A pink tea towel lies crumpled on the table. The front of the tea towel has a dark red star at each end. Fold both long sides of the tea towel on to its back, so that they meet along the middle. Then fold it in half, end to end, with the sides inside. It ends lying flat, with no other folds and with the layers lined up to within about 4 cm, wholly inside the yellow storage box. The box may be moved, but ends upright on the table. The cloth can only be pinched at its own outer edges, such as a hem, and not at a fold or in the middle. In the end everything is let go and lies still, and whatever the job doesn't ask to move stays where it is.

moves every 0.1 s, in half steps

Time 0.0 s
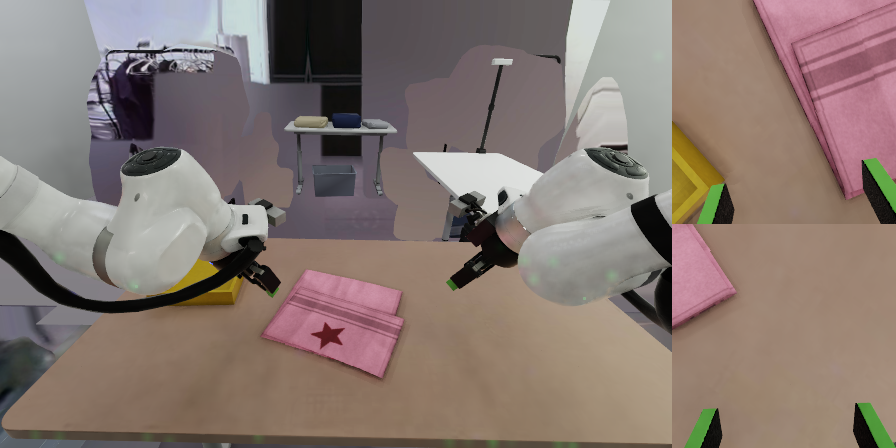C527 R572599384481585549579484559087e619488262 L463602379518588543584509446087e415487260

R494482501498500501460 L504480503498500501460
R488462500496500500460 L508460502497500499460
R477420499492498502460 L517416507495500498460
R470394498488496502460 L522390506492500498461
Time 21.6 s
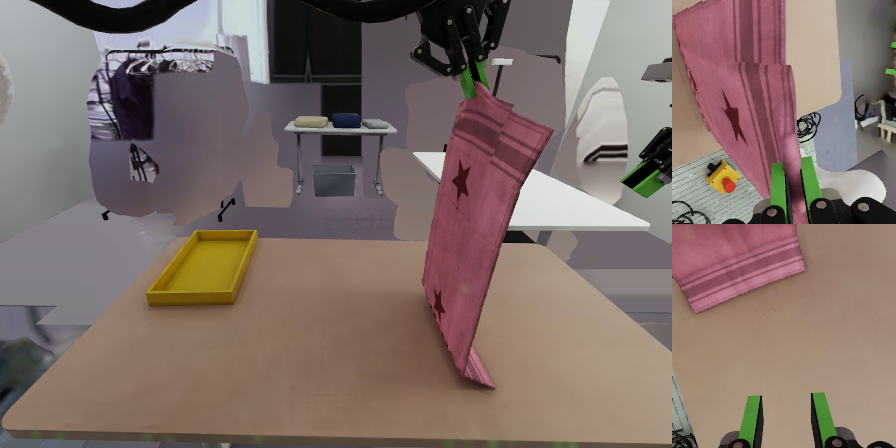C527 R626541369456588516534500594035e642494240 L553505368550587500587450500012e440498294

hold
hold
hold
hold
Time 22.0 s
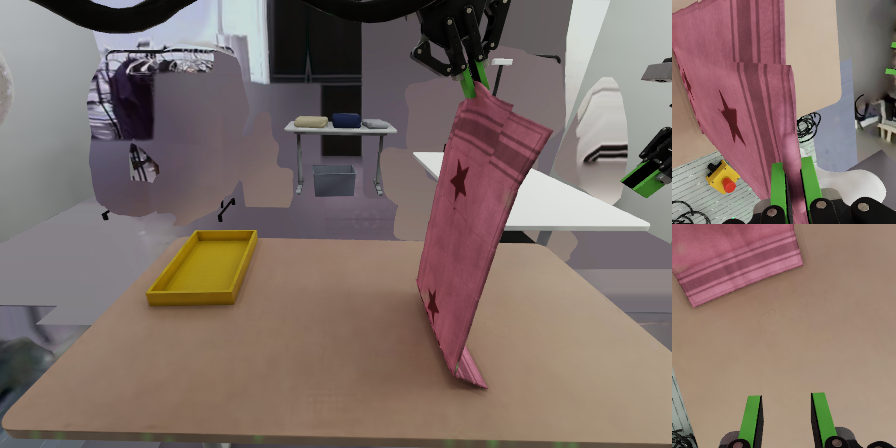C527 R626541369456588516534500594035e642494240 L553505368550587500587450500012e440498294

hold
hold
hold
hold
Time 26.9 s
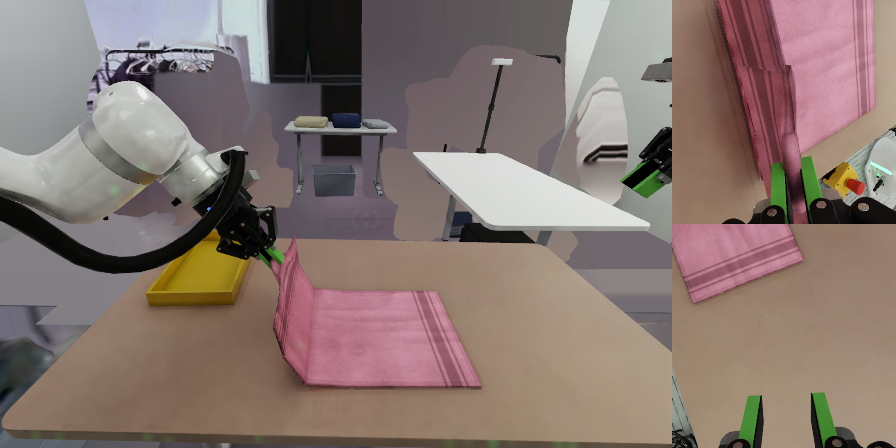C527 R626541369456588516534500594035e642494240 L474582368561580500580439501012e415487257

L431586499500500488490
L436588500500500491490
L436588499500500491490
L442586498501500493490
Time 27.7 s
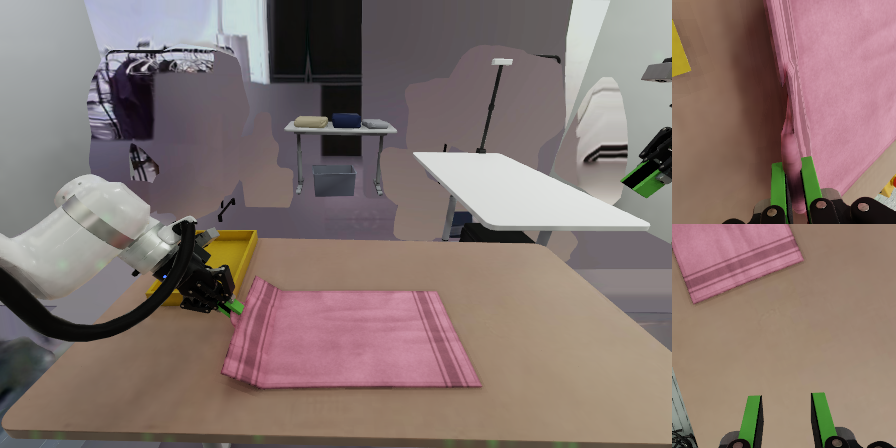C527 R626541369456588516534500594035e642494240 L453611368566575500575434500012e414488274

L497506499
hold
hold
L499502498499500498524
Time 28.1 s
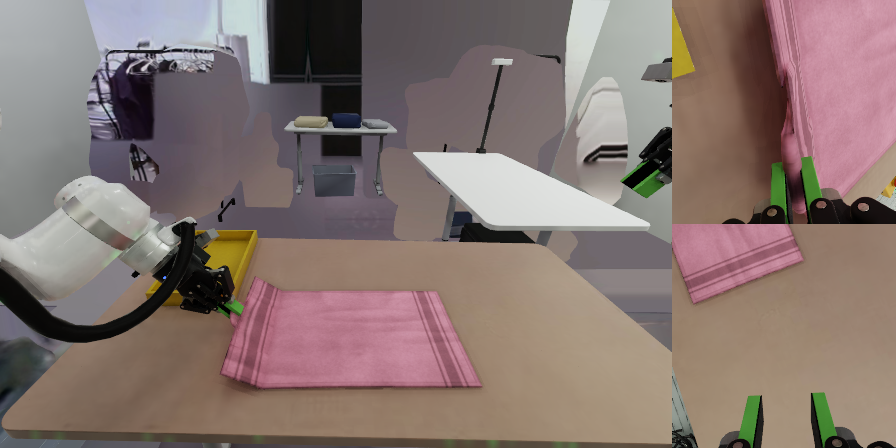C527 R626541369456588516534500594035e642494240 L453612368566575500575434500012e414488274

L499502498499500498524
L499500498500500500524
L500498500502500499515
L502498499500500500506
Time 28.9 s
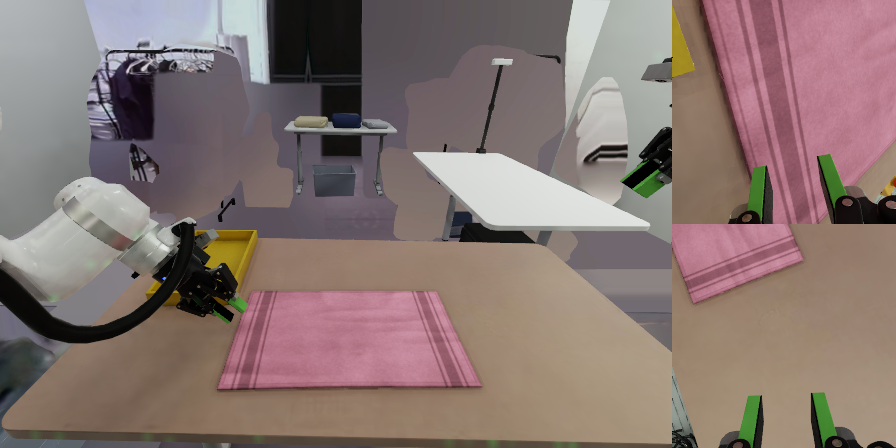C527 R626541369456588516534500594035e642494240 L453612368567575500575433501036e414488274

hold
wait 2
L486484499
L470468498
R466524487499496494500 L470454512494484506500
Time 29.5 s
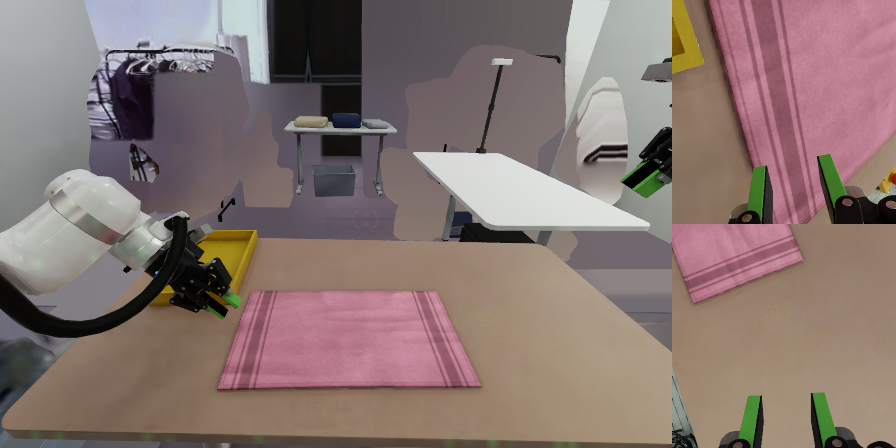C527 R625542369456588516533500594035e642494240 L449607368566575501575434503036e414488271

R432548475499492489500 L484456525488468511500
R401572465499490485500 L522480536484458518500
R400576463499490485500 L542502539483454518500
R398578462499490485500 L550514541482452521500
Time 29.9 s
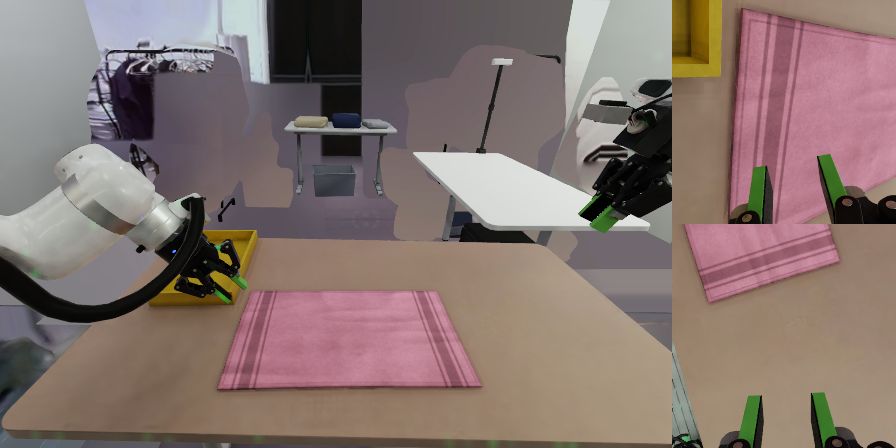C527 R606556362465593510525499597035e641495236 L454603375555583511576445535036e415487267

R396576463499490485500 L544510544482452521500
R398576462499490485500 L543506545482452521500
R396574463498490483500 L544510544481452519500
R394576464498490483500 L545510546481450519500
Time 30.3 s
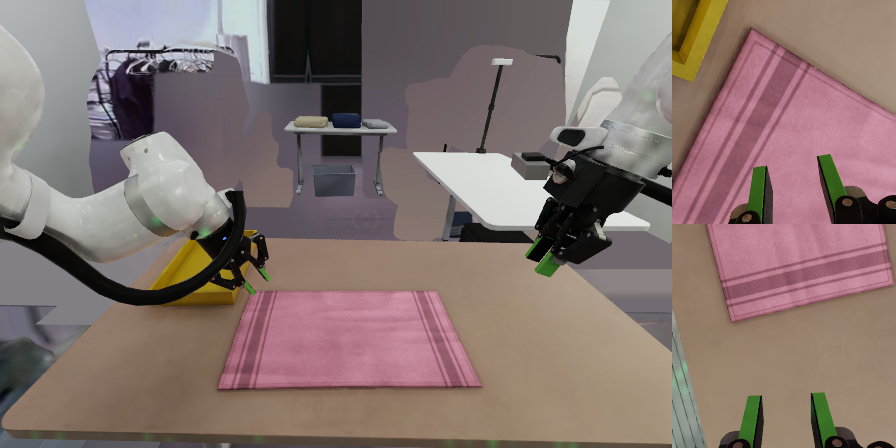C527 R586570355474596507518498598035e639495236 L462605383540590515566460563036e419488271

R395578466498490483500 L544508547481450519500
R396576468499490485500 L540508544482454521500
R440542482501496493500 L527506529487472514500
R438542482498496492500 L527506529487470514500
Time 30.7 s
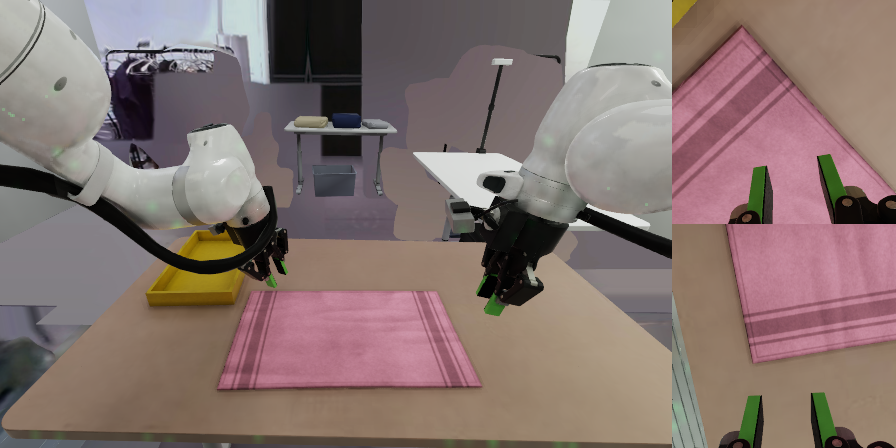C527 R566586348484599504511498599035e633491244 L471606390524596514548476585036e423490281

R423556471498492488500 L533506535484456516500
R384582458496488484500 L549508544480452522500
R385580469499490485500 L551508547479452520500
R402568474497490486500 L541506546481452519500
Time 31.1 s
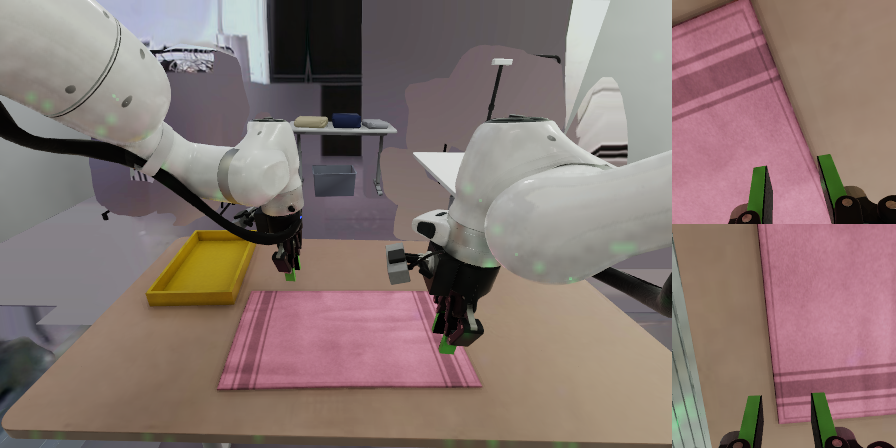C527 R548600341493600501504499600035e623488256 L479608397508599506518493598036e427495294

R424550478498492488500 L532502533487466514500
R446536484500496491500 L524504523490480510500
R484510500 L506504511496490505500
R495500498 L501502506
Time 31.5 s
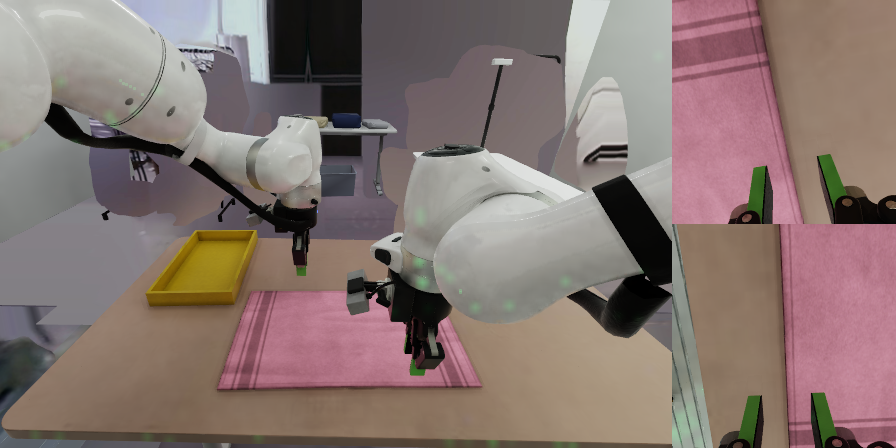C527 R536608337500600500499500600035e614488265 L483608402500600500500500600036e431501303

hold
hold
hold
hold
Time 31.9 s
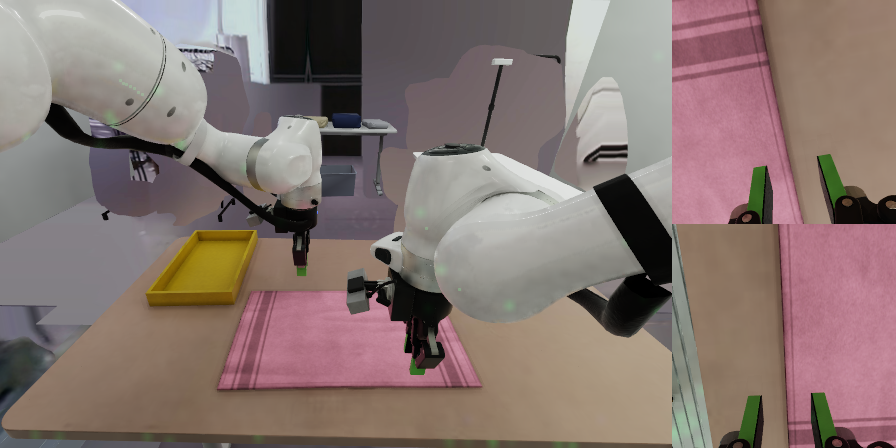C527 R536608337500600500500500600035e614488265 L483608402500600500500500600036e432501303

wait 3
R501514502 L500516496
R499530503 L500530491500498500500
R498560505 L501558490
R497576506 L502572492500496500500
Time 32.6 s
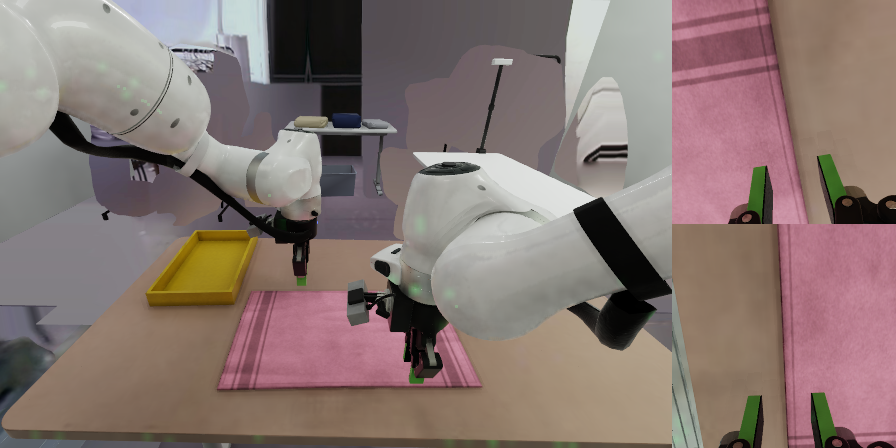C527 R537613337500600500499500600035e612488268 L483614401500600500499500600036e432501303

R498560505 L501560497
R496534505 L500534500
R496506502500500500464 L499504503500500500464
R497504499500500500464 L500500500500500500464
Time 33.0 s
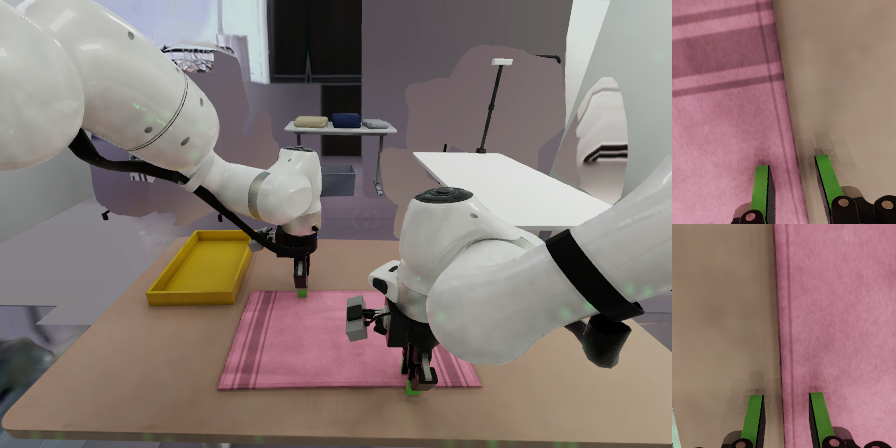C527 R536622338500600500499500600028e608489273 L483622400500600500498500600028e433503306

R498502501500500500467 L500500500500500500467
R498502501500500500476 L500500500500500500477
R498502501500500500485 L500500500500500500486
R498502501500500500489 L500500500500500500488
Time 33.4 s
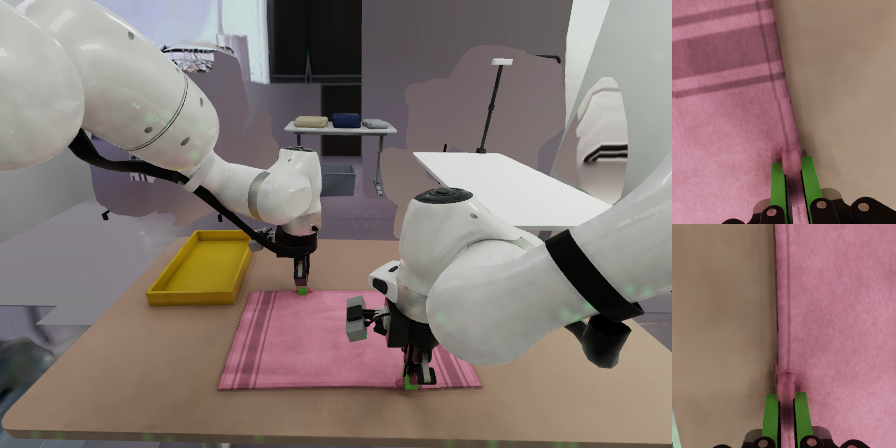C527 R536622338500600500499500600011e608489273 L483622400500600500498500600012e433503306

R498502501500500500489 L500500500500500500488
R498500501500500500489 L500500500500500500488
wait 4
R500486504 L500484496
R500470512 L500470491
R501434522 L500436475
R502412529 L500414466
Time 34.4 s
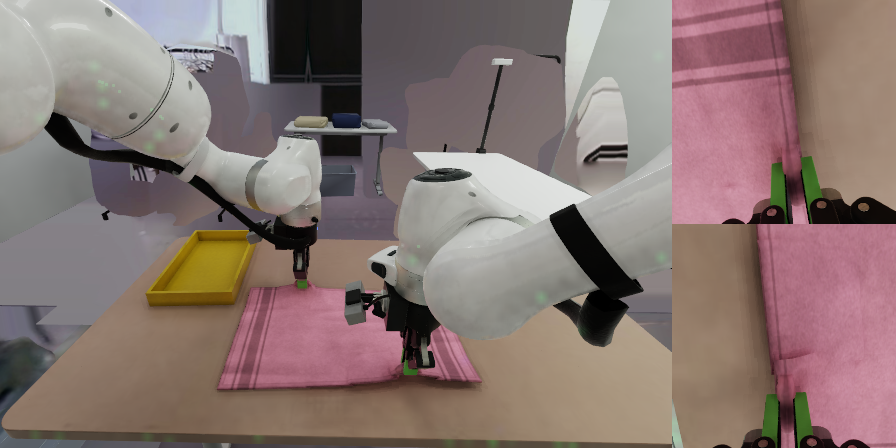C527 R536613341500600501500499600011e609489272 L483614398500600500498500600012e431500300

R503408544489500501490 L501410447509500500490
R500420555480500502490 L500422436517500502490
R499448578466500500490 L502452415530500502490
R495464587459498500490 L501468410539498501490
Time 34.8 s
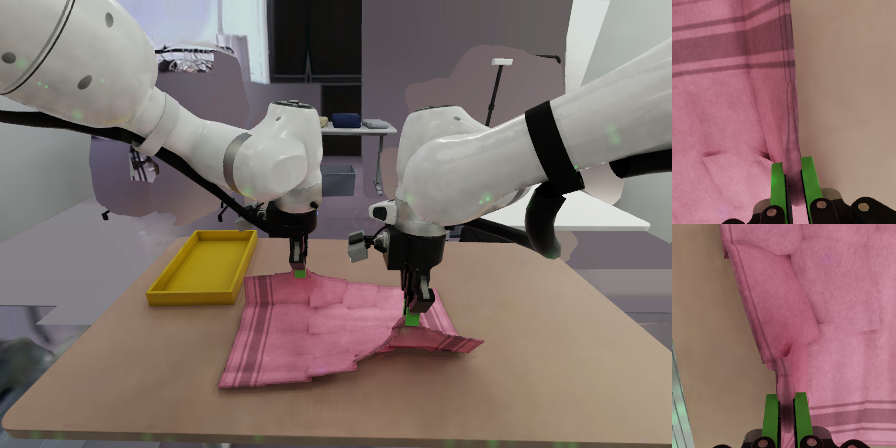C527 R537599354500599484500516599011e607491279 L484598384499599516498484599012e427491281

R493508588445498500490 L499512410553498501490
R493534583438498499490 L497544415562500501490
R492562561459498500490 L500574441541500500490
R489568547485500501490 L498580462518500499490
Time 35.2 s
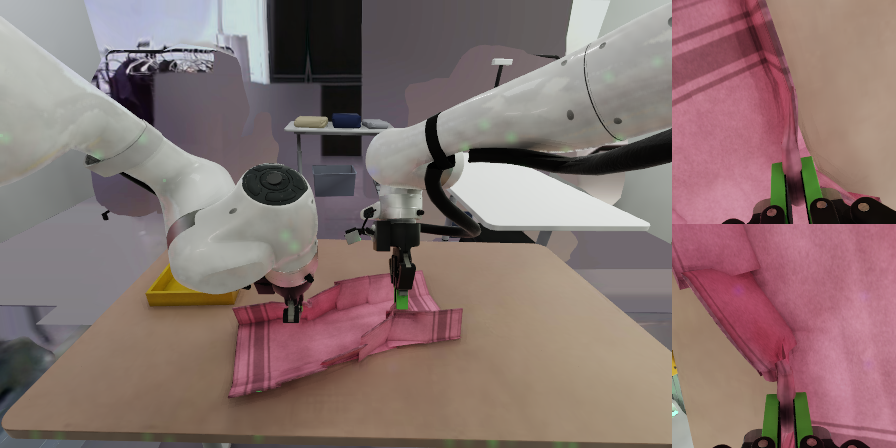C527 R537609370501588453500547588011e595505307 L484608368498589546498454589012e423488264

R492544511 L501558490
R497530504 L503540496
R500516504501498502525 L499516498500498500524
R498506501501498502525 L499514494498498501524
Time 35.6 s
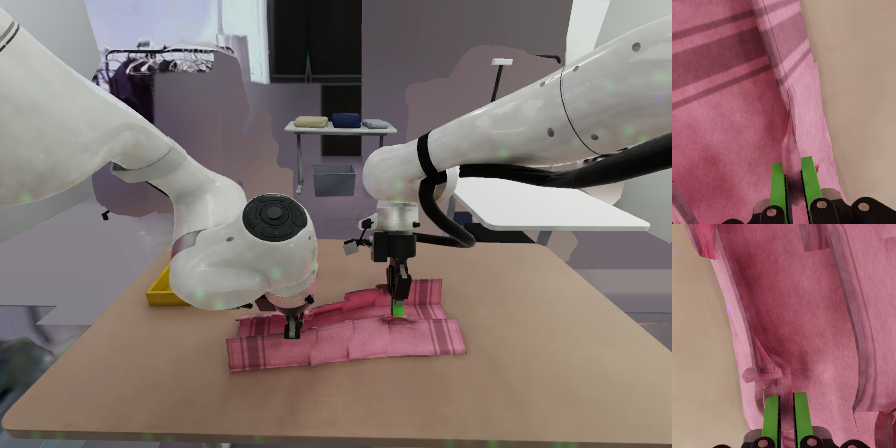C527 R536615371501588453500547588011e593507310 L484613368499588548498452588012e426488268

R497496499500500500524 L498512492496500502523
R499496498500500500516 L501500502500500500515
R499498498500500500507 L502500504500500500506
hold
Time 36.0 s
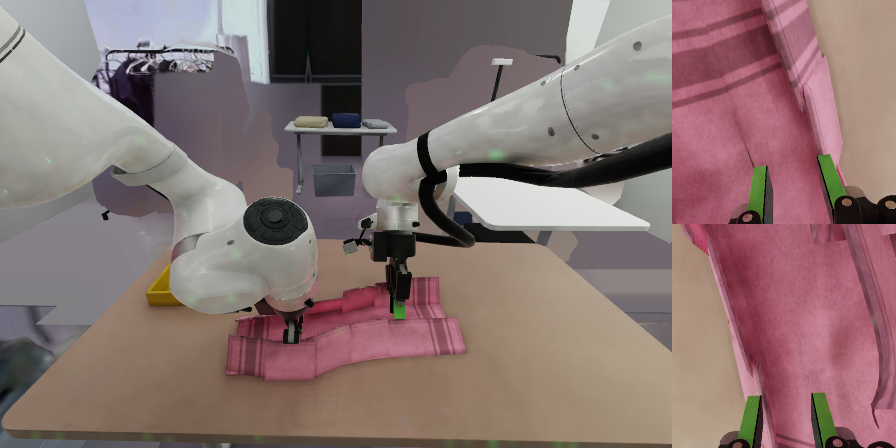C527 R536615371501588453500547588036e593507310 L484615367499588547498453588036e426488268

hold
hold
hold
hold
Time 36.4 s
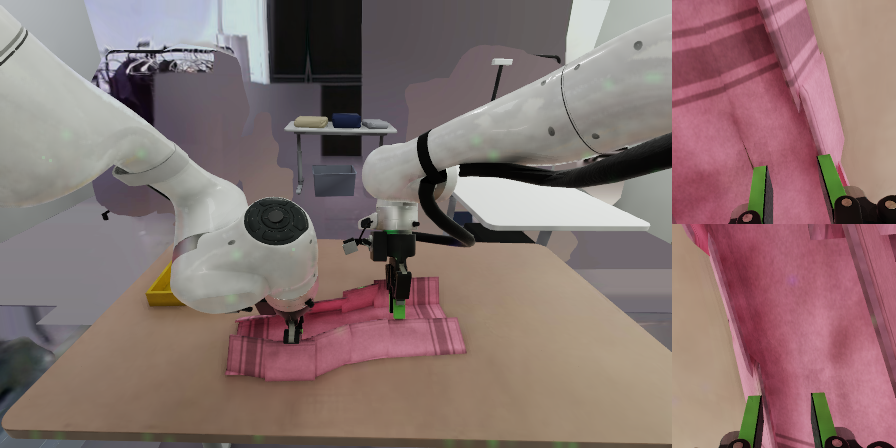C527 R536615371501588453500547588035e593507310 L484615367499588547498453588036e426488268

hold
hold
R500480509 L500480491
R500460516 L500460484
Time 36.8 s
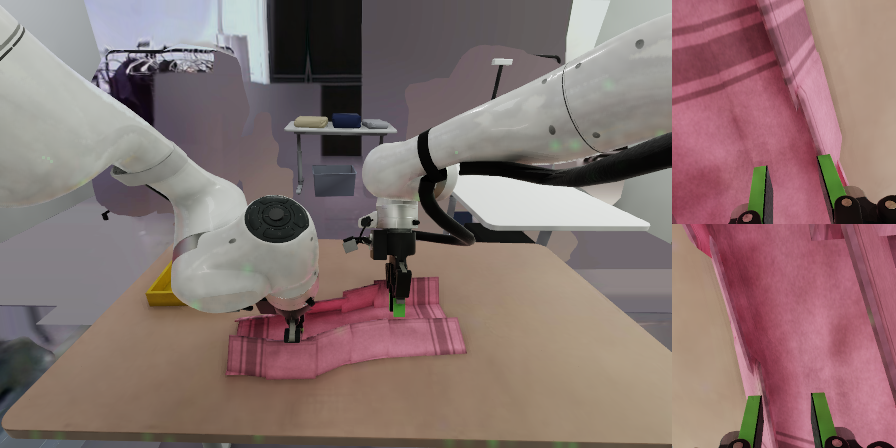C527 R536612372500588453500547588035e594506309 L485613366499588547498453588036e426488266

R505418529505504504500 L487436475497514504500
R509392534509506509500 L473430471492528507500
R515378528520514516500 L450458488482556512500
R518384520528518521500 L439488501477580517500
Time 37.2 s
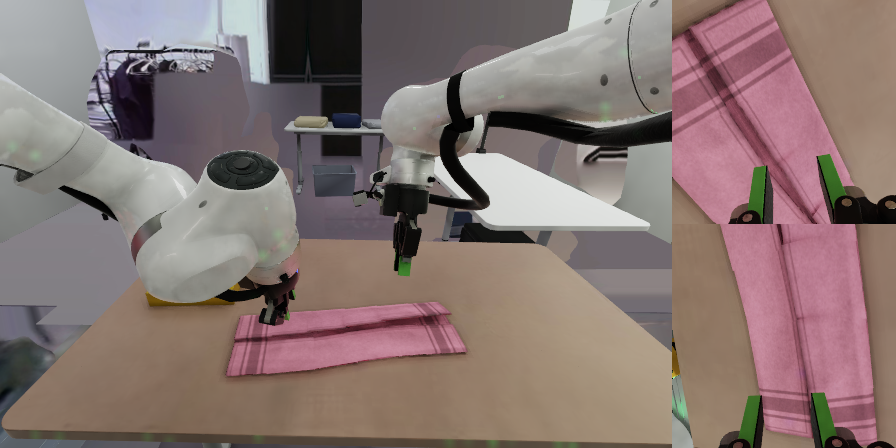C527 R537593379492592460502540592035e599501304 L480602363502590543518458589036e419488252

R521392514531522524500 L430508513473596522500
R523392513529522523500 L421504513471608522500e447498529
R521390518529522523500 L417498511468614524500e452500528
R512442509518512513500 L436496508473592517500e465500524
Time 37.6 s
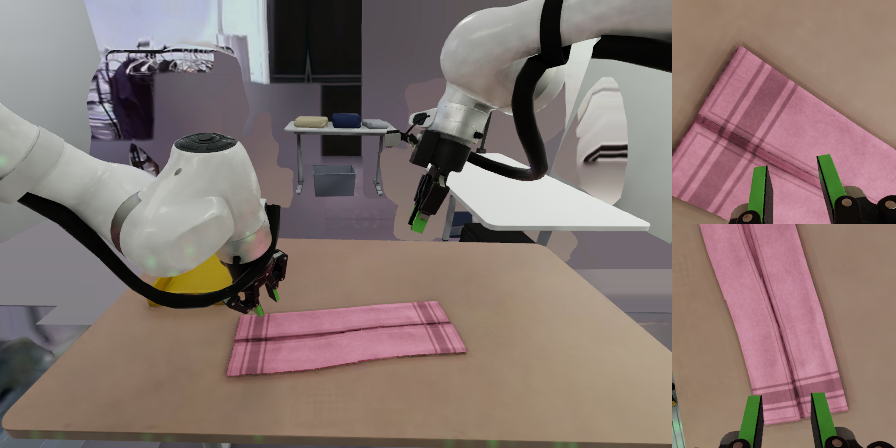C527 R542566382470594486513518598035e611490283 L468603365507596526567476571036e412487257

R509440509518512513500 L428498510471600518500e473500530
R509422520524516519500 L424500512470606521500
R522380520531520524500 L419498514469610523500
R523412504523514517500 L436496512476588518500e504500541
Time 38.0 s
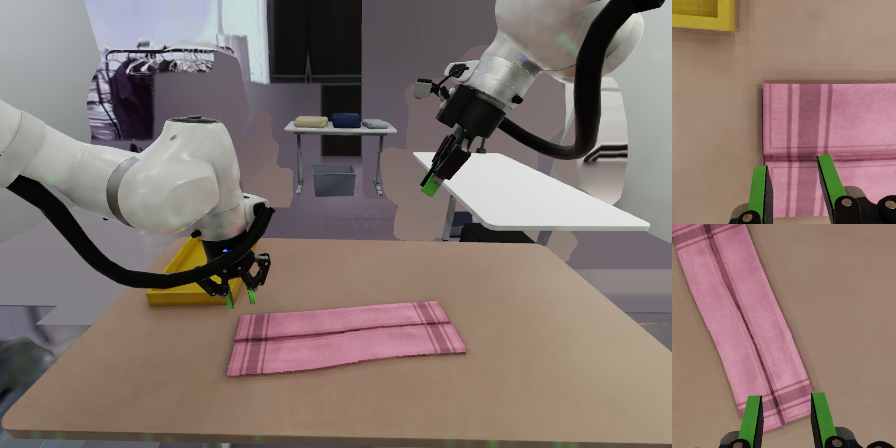C527 R546547385457590507522503597035e617488270 L455603367503600506598496521036e410487263

R507456508515510510500 L451496511482564512500e506500531
R498492513505504504500 L481498506491524505500
R500496504
L505500497
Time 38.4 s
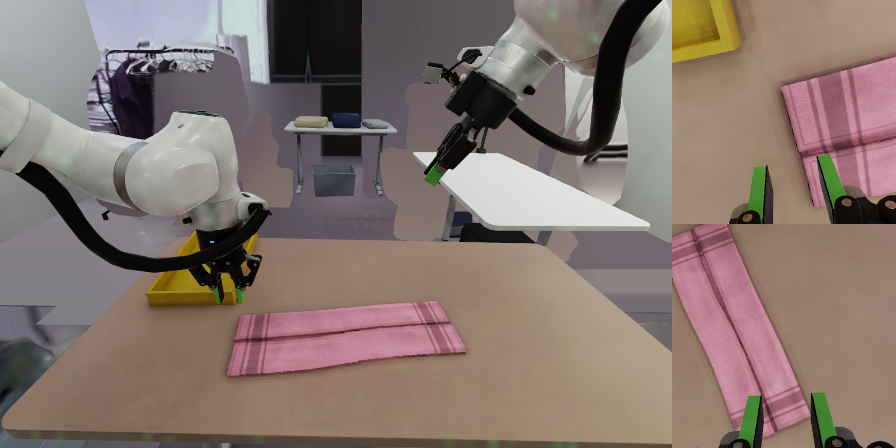C527 R546544386454588512525500597035e619488267 L451603368499600500600501502036e411487266

hold
hold
L505518488499498498500
L508538477499494498500
L514574463502486499500
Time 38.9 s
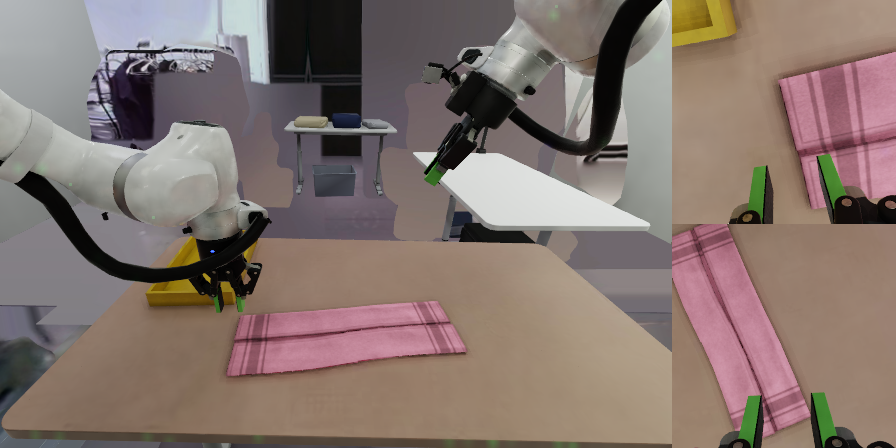C527 R546544386455588512525500597035e619488267 L451608365500600499600501506036e412488267

L517596459502482499500
L513580474502490499500
L505546497
L501510506500500500464
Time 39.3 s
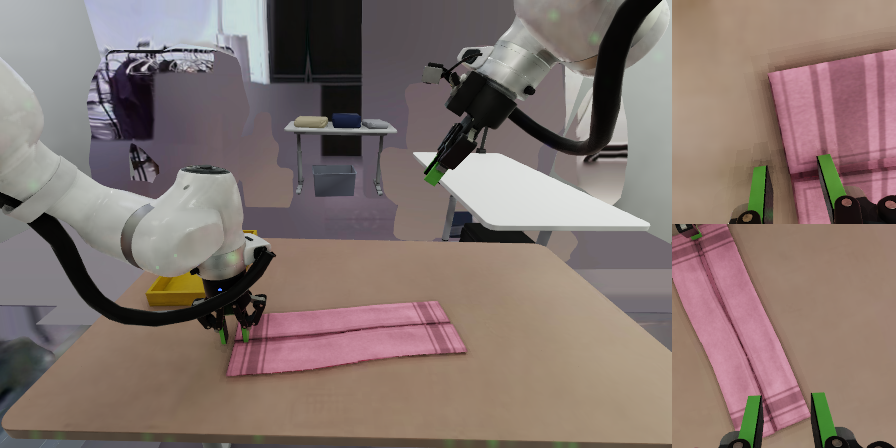C527 R546544386455588512525500597035e619488267 L453622360500600500599500512034e415488271

L500502500500500500464
L503500501500500500467
L503500501500500500477
L503500501500500500487
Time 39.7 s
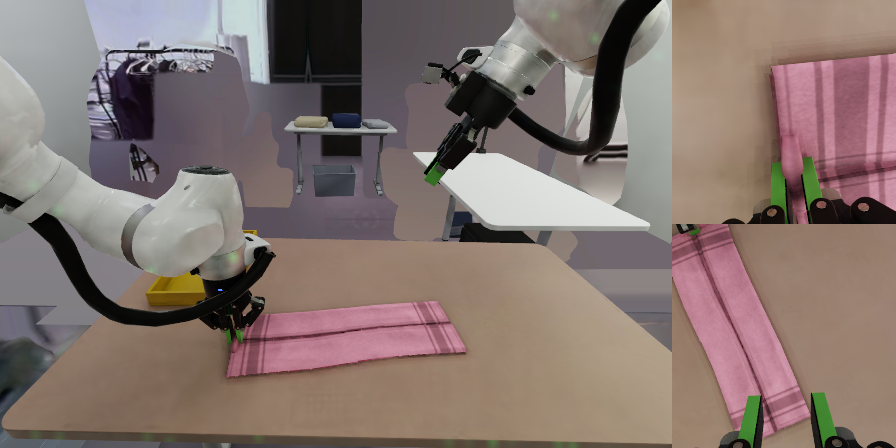C527 R546544386455588512525500597035e619488267 L453622361499600500599501512012e415488271

L500500500500500500488
L500500500500500500488
L500500500500500500488
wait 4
L497480499500504500490
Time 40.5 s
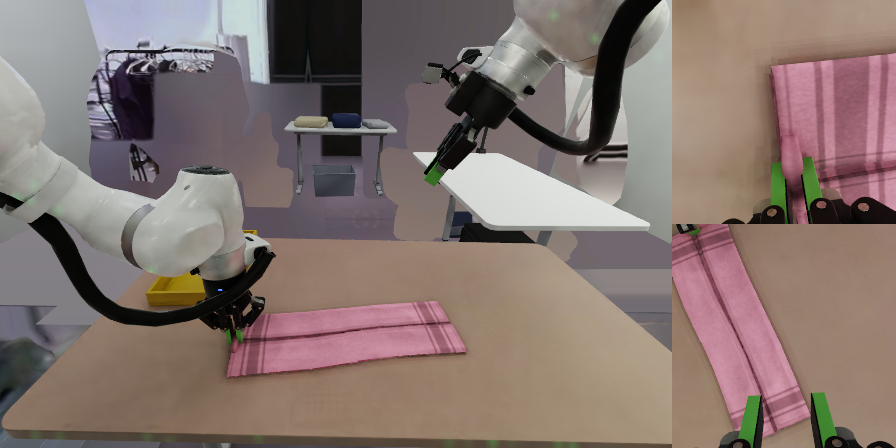C527 R546544386455588512525500597035e619488267 L453622361499600500599501512012e415488271

L493460499500508500490
L481412494500514500490
L471382493500520500490
L466364491500522500490
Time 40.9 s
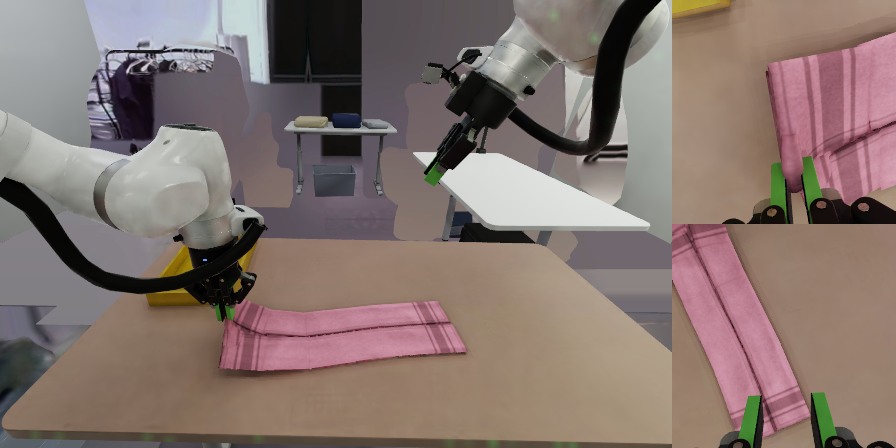C527 R546544386455588512525500597035e619488267 L451606360500600501600500502012e408488261

L468370492498522501490
L471376493498524501490
L471374493498524501490
L470372491497522499490
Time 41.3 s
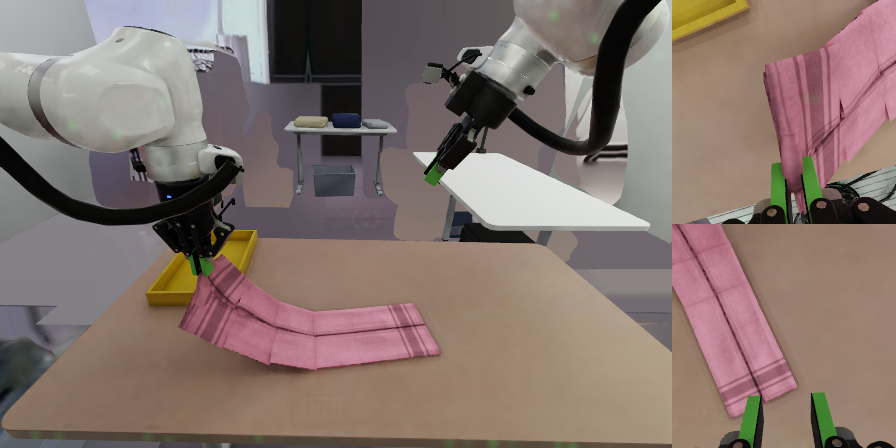C527 R546544386455588512525500597035e619488267 L444576359500600500598500483012e399490249

L470372491497522499490
L470374496498524501490e495504482
L468374495500524500490e499502489
L464378497500540500490
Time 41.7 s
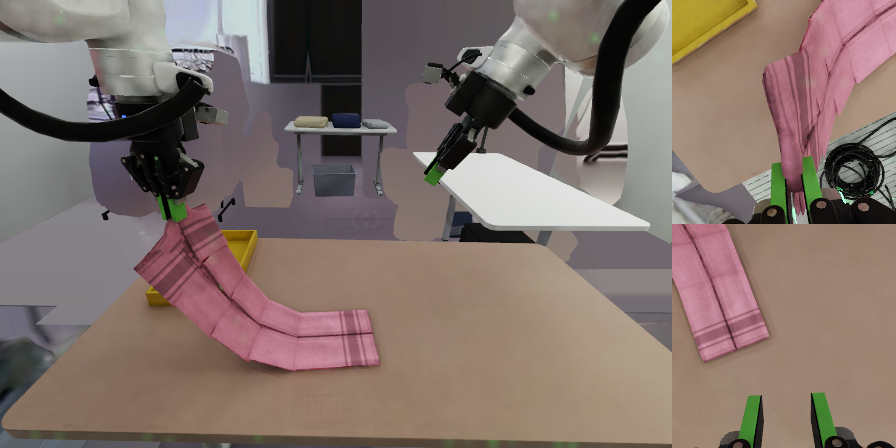C527 R546544386455588512525500597035e619488267 L439552358500600501595501468012e397491245

L461382496497556499490
L457390501498572501490
L455394506498586501490
L454398507498588501490
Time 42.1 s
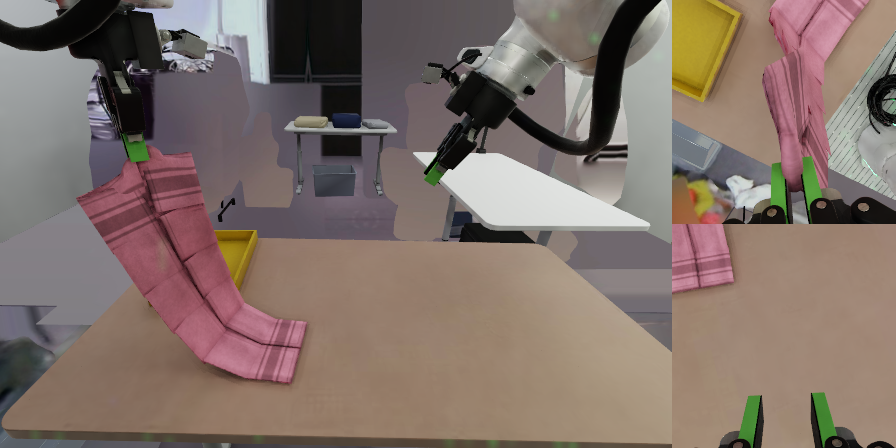C527 R546544386455588512525500597035e619488267 L429526358500600500558500419012e394491250

L453400510498588501490
L457410530501580502490
L460424549503572501490
L472452590508540502490
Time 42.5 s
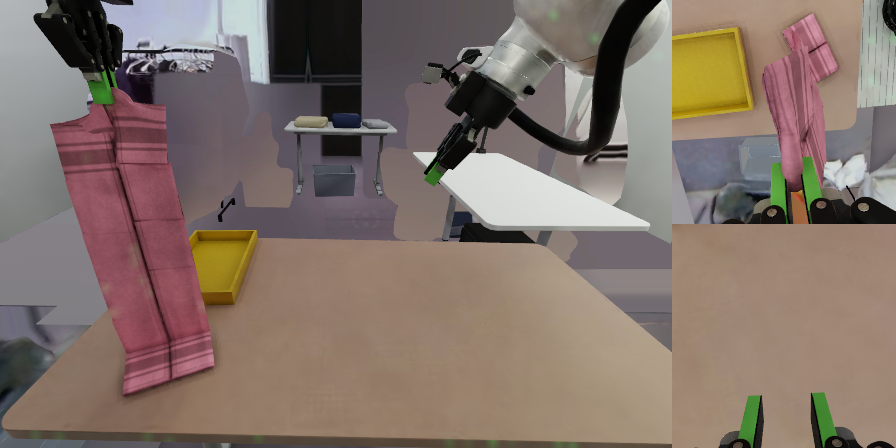C527 R546544386455588512525500597035e619488267 L422510364500600502509502400012e395490258

L480466618514510501490
L492484632518500499490
L493490629516500500490
L493494592512502500490
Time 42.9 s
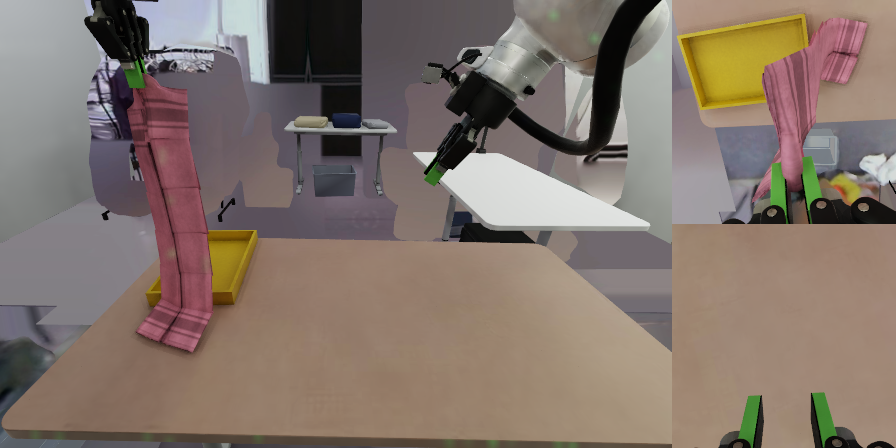C527 R546544386455588512525500597035e619488267 L419506392499599515505515401012e408489274

L493494563507502501490
L497494524
L493496508
hold
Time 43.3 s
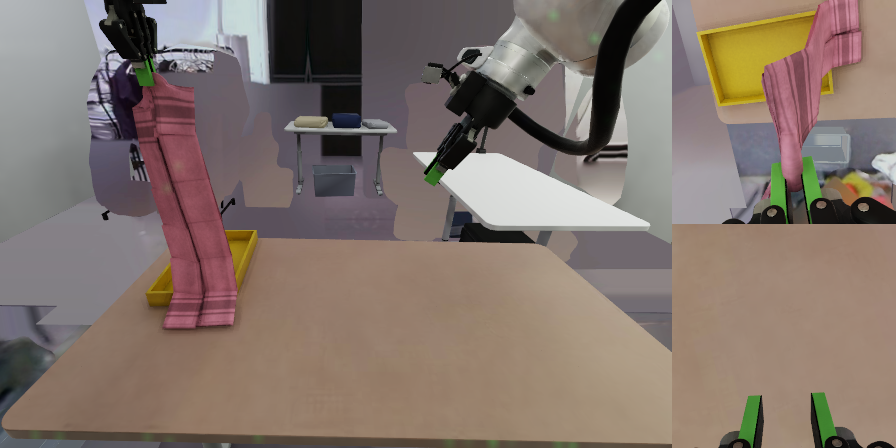C527 R546544386455588512525500597035e619488267 L419505397499599517505517402012e413489279

hold
hold
hold
hold
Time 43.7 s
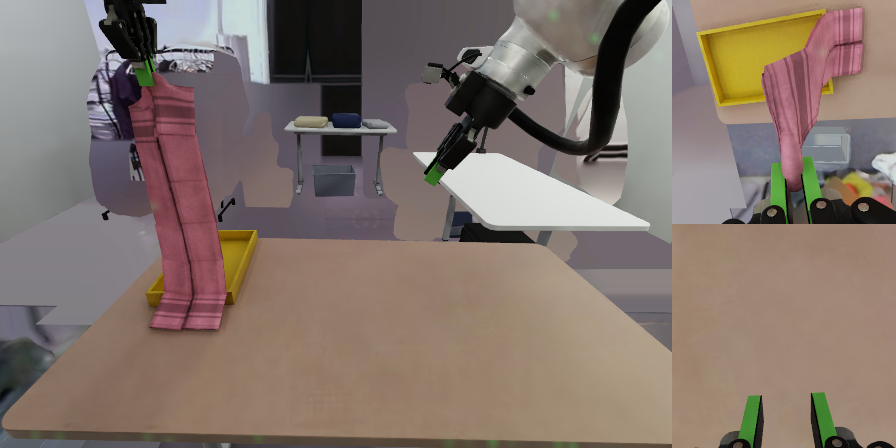C527 R546544386455588512525500597035e619488267 L419505397499599517505517402012e413489279

hold
hold
hold
hold
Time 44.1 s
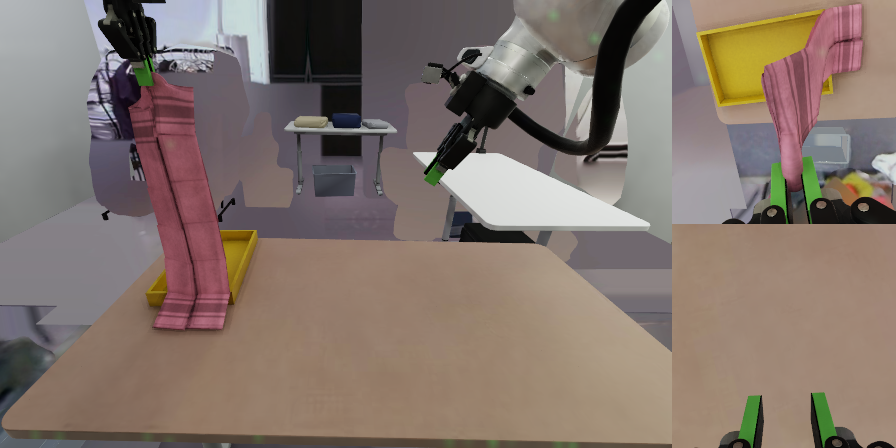C527 R546544386455588512525500597035e619488267 L419505397499599517505517402012e413489279

hold
hold
hold
hold
